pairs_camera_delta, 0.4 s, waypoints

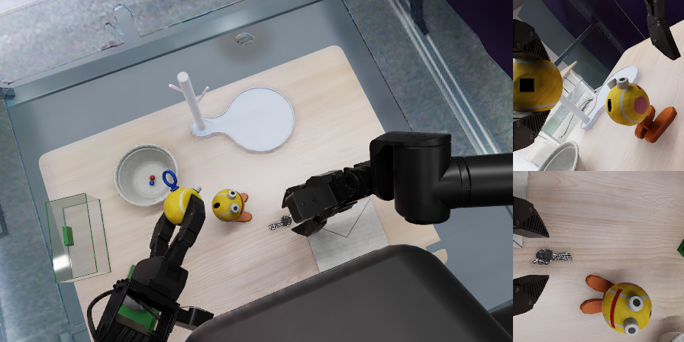R 81 98 847, -39 38 84, -38 -89 23, 48. L -131 62 717, 21 -79 58, -73 27 63, 56. Camera 904, 0 -25 -97

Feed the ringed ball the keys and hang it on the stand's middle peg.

R: position x=-2 y=+5 z=+19 rotation rx=+0.0 ry=+0.1 rz=+0.1 grip=-1 | L: position x=-1 y=+0 z=+0 rotation rx=+0.6 ry=-0.2 rz=+0.1 grip=-16
